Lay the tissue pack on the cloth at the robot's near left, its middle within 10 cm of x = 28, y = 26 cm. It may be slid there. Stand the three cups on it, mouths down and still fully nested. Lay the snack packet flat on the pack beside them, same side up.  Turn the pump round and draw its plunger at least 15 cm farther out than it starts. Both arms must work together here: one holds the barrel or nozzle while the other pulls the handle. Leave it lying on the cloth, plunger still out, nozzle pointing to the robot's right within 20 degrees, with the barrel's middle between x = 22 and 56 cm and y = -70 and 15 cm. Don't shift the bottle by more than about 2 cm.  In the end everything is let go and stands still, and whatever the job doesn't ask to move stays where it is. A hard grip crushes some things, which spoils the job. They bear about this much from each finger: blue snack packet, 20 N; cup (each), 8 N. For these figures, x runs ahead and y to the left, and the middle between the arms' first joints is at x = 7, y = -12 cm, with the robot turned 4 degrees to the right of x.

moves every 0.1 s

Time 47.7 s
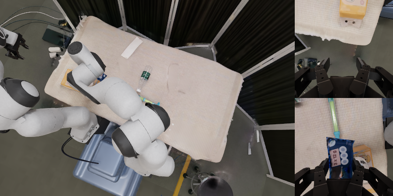C578 R415747338498600501445499416049e493649252 L312731366500600500479500402060e378639270

R422487510499491498500
R422488511499491497500
R422488512499491497500
R421488513500491497500
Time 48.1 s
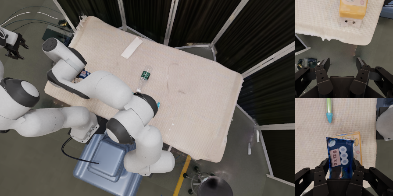C578 R391742339498600500457499410049e483659263 L312731366500600500479500402060e378639270

R424492513500492498500
R427496513500493498500
R440511514500494498500
R451524514500494498500
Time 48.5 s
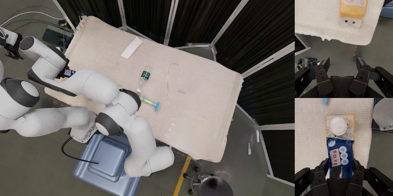C578 R369742339499600499465499406049e468672269 L312731366500600500479500402060e378639270

R469545514500496498500
R482559514501497498500
R493565513501498498500
R497564512502498499500
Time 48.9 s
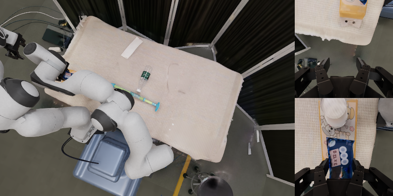C578 R364760340500600496468497405049e461683273 L312731366500600500479500402060e378639270

R498553510503498500500
R499544508504498500500
R499532506504498500500
R500524505505499499500
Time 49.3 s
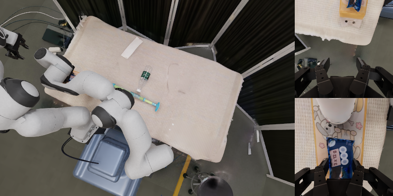C578 R363776341500600496468496405049e460689276 L312731366500600500479500402060e378639270

R500516504505499499500
R500512504505499499500
R500505504504499499500
R500501504504499499500
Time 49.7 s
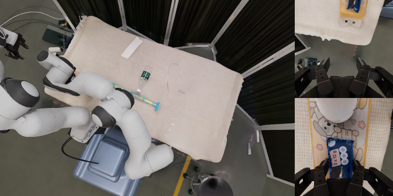C578 R363780341500600496469496405049e459691276 L312731366500600500479500402060e378639270

R500501504504500499500
R500501504504500499500
R500501504504500499500
R500501504504500499500
R500501504504500500521
R501500503503500500521
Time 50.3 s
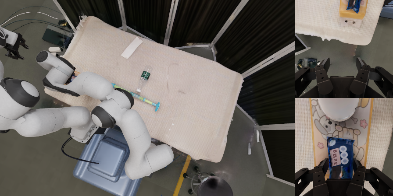C578 R363780342500600499470499405058e459691276 L312731366500600500479500402060e378639270

R502500502502501499517
R503499500501501499508
R501496499
R501496499
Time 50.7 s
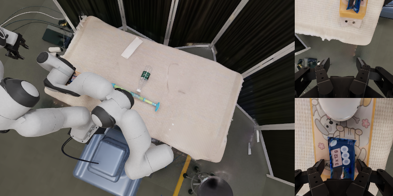C578 R363781343500600500469500405070e459691276 L312731366500600500479500402060e378639270

R501496499
R501496499
R501497499
R501498499
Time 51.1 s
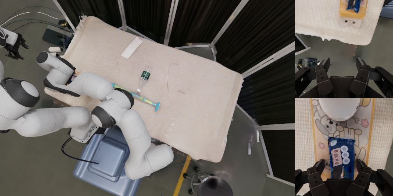C578 R363780342500600500469500405070e459690276 L312731366500600500479500402060e378639270

hold
hold
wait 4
R500492500
R500485500
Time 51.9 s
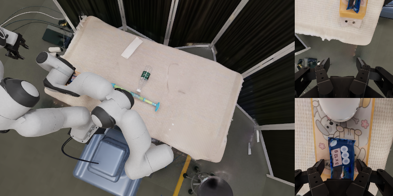C578 R363779343500600501469501405070e460689276 L312731366500600500479500402060e378639270

R500466500
R501449499
R501435497
R499427496497499500500
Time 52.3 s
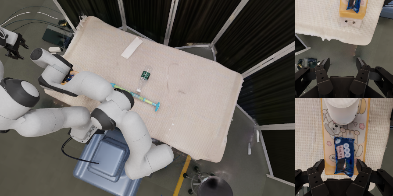C578 R364766344501600503468503405070e460684274 L312731366500600500479500402060e378639270

R507436501496492501490
R514449507496484501490
R531474519496472501494
R544494529495463501500
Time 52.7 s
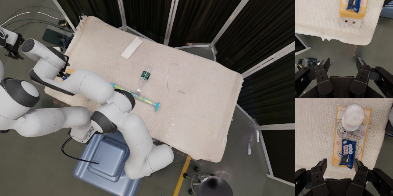C578 R369750347502600504484505401060e463679272 L312731366500600500479500402060e378639270

R555507535494457501500
R560512537494454501500
R559512536495452502500
R555509535497451503500
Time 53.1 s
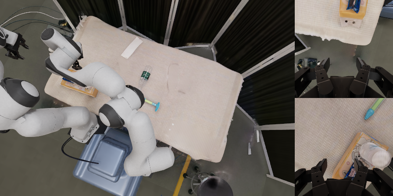C578 R389753360503600501527500404060e473678276 L312731366500600500479500402060e378639270

R552509530498450503500
R550509527499450503500
R548509519499450502500
R548509513499450502500
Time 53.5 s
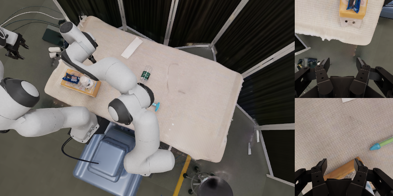C578 R407757369502600500568498427060e484677279 L312731366500600500479500402060e378639270

R547510503499450502500
R547510497499450503500
R546510487500450503500
R546510480500450502500
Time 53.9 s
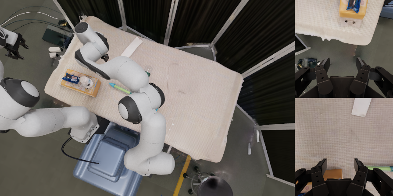C578 R422761370501600499594498467060e495673279 L312731366500600500479500402060e378639270

R545511469501450502500
R544511462501450502500
R542512452501450501500
R542512445501450501500
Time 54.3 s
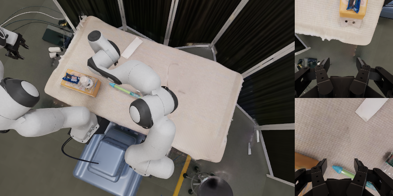C578 R435766360501600498599500514060e507666273 L312731366500600500479500402060e378639270

R541512439502450501500
R541512436502449501500
R542512435502450501500
R542512435503450501500
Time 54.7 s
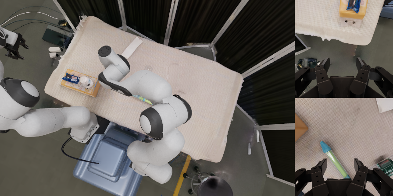C578 R448772341500600497581502559060e518658262 L312731366500600500479500402060e378639270

R538510442503454501500
R534508448503457501500
R524504463503467501500
R515500477503475502500
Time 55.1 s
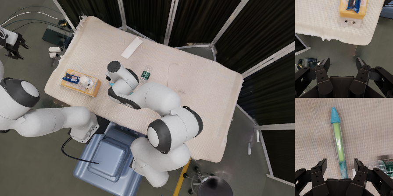C578 R459777324502600496553502585060e525652251 L312731366500600500479500402060e378639270

R505495492504484502500
R499492502504489502500
R495489507504493502500
R494489510504495502500
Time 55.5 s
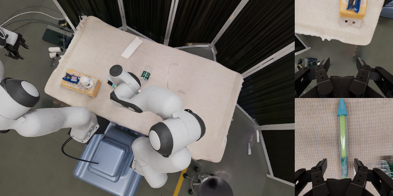C578 R460778320502600496546502589060e526651248 L312731366500600500479500402060e378639270

R494488510504495502500
R495489511504496502500
R497491509503497501500
R498494507
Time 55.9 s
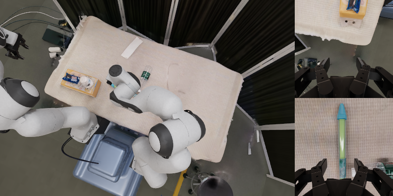C578 R459776322501600499544501590060e526651248 L312731366500600500479500402060e378639270

R499496505
R499497503
R500498502
hold
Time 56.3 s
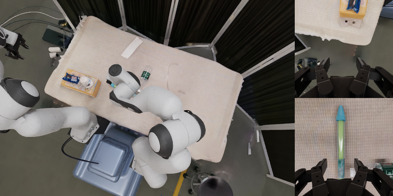C578 R459775323500600500543500590060e526651248 L312731366500600500479500402060e378639270

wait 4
R500505499
R500509499
R499521499
R498533499
R496542498499500501500
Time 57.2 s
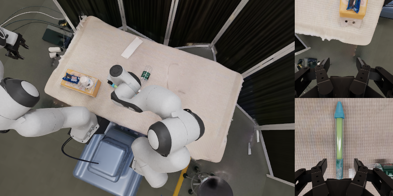C578 R461780324502600501542499591060e525652250 L312731366500600500479500402060e378639270

R493546497
R491544497499502503500
R490542497498502503500
R490539498498502503500
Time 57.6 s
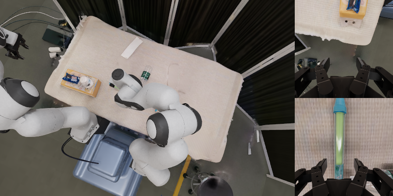C578 R461791323502600500540499592060e524656257 L312731366500600500479500402060e378639270

R490536499499503503500
R490530500499503503500
R491525500499503502500
R491518501499503502500
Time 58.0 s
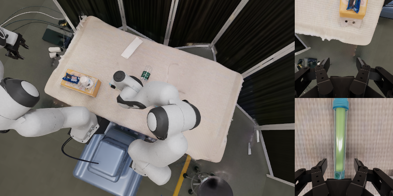C578 R461798323501600500540500592060e525659261 L312731366500600500479500402060e378639270

R491513501499503502500
R492510501500503502500
R492509500
R493508500500503501460
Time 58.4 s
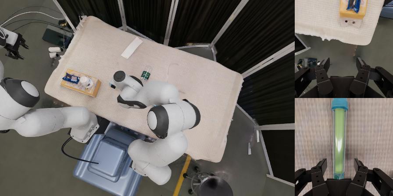C578 R461798323501600500541500591058e525660262 L312731366500600500479500402060e378639270

R493508499499502501460
R493507499499502501460
R495505500499501501460
R497503500500501501463
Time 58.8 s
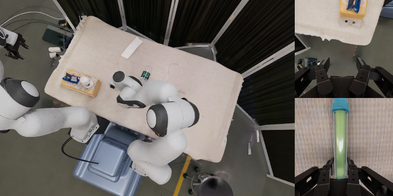C578 R459800323500600499542500591026e524661264 L312731366500600500479500402060e378639270

R500501501500500501473
R500501500500500500474
R500501500500500500474
R500499500500500500474
R500496500
R500488500
R500480500
R500470500
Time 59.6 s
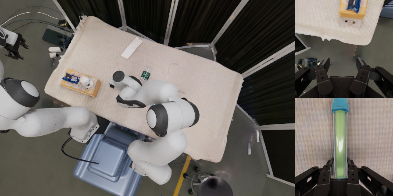C578 R458799324499600500543500590026e524661263 L312731366500600500479500402060e378639270

R502462498
R507464497
R511469494499498497490
R513479491499498496490
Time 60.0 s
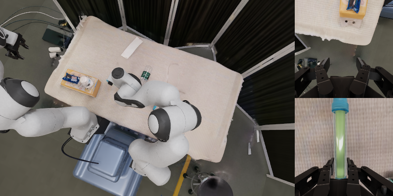C578 R456791326496600501545501590026e525659260 L312731366500600500479500402060e378639270

R512487488498497496490
R512492487498497496490
R511494487497497496490
R510494488497498496490
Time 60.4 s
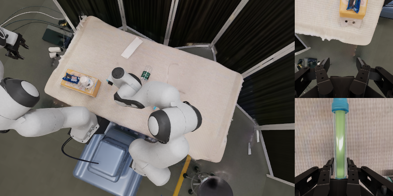C578 R457790326497600501544501590026e525657258 L312731366500600500479500402060e378639270

R510493489498498496490
R509494491499498496490
R507495494500499497490
R504497496
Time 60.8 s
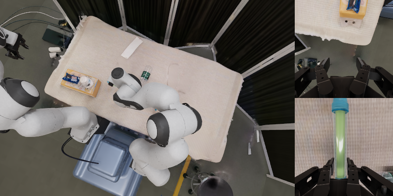C578 R459788323499600500543501590026e524655256 L312731366500600500479500402060e378639270

R502499499
hold
hold
R498501501
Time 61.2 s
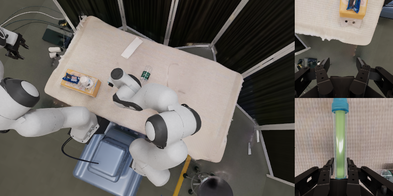C578 R459788323501600500542500591026e523654255 L312731366500600500479500402060e378639270

R498501501
R498501501
R498501501
R498501501
R498501501
R498501501
R497501501
R498501501
R498500502
R499500502
